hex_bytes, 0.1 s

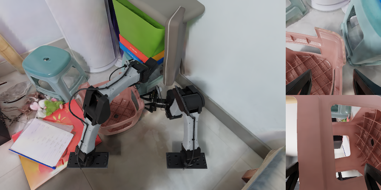R 13 829 478, -98 8 17, 7 99 -7, 97. L -58 714 564, -37 75 55, 86 4 51, 61. Camera 1014, 1 85 53, 100 -2 0

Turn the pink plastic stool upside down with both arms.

80683479278F8308060648CD70A7EA8267AD7395E7
